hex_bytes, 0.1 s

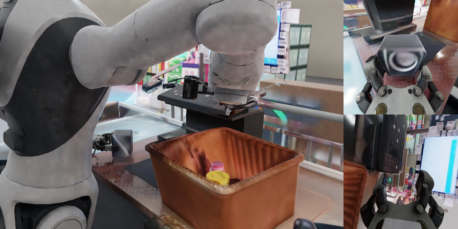R 160 169 911, 8 24 97, 10 -97 23, 83. L -213 427 1095, 99 10 3, 3 -1 -100, 94. Camera 483, 0 27 96, 100 1 0

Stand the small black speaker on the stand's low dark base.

8008008008008008004F58067A68818557F77EF8F9
